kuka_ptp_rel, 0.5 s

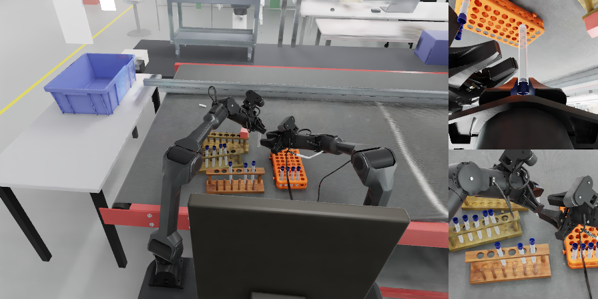R joints 14 96 -63 -81 -40 63, 413 -53 209, 53 79 -29, -83 56 0, 32. L joints -28 111 -111 -26 52 36, 432 -24 256, 43 -63 -65, 84 55 2, 14. Camera -548 135 927, 78 -2 -63, -2 -100 0

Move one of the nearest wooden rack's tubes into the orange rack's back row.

R: PTP_REL {A1 1.68, A2 2.02, A3 -2.83, A4 -0.49, A5 1.80, A6 1.16}
R: GRIP(4.0)
L: PTP_REL {A1 0.18, A2 0.16, A3 -0.01, A4 -0.61, A5 0.03, A6 0.66}
L: GRIP(9.2)
